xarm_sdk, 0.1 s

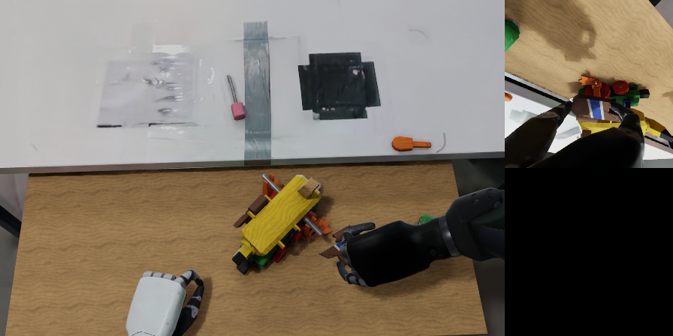R 372 -171 74, 46 27 -85, -64 76 -10, 50, tips 0 95 172, 1 162 187, -13 98 116, -31 103 119, -51 105 116. L 330 74 -9, 49 -71 -51, 77 7 64, 0, tips 37 100 170, 37 123 179, 37 94 119, 53 96 115, 70 102 112. Camera 126 -17 905, 42 2 -91, 4 -100 0
right.set_servo_cartesian([371.7, -170.7, 74.0, -173.2, 31.3, -136.7])
right.set_gripper_position(487)
right.move_thumb(0.2, 94.9, 172.1)
right.move_index(1.2, 162.1, 187.3)
right.move_middle(-13.1, 97.9, 116.4)
right.move_ring(-30.8, 102.8, 119.0)
right.move_little(-51.4, 104.5, 115.5)
left.set_servo_cartesian([330.3, 73.6, -9.1, 128.4, 35.6, 59.1])
left.set_gripper_position(0)
left.move_thumb(36.9, 99.7, 169.9)
left.move_index(36.7, 122.6, 178.8)
left.move_middle(37.2, 94.0, 118.8)
left.move_ring(53.3, 96.2, 114.9)
left.move_little(70.4, 102.2, 111.5)

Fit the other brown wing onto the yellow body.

right.set_servo_cartesian([371.5, -140.3, 73.6, -173.7, 30.9, -128.7])
right.set_gripper_position(10)
right.move_thumb(0.2, 94.8, 172.1)
left.move_thumb(36.9, 99.5, 170.0)
left.move_index(36.7, 122.3, 178.6)
left.move_little(70.4, 102.2, 111.4)
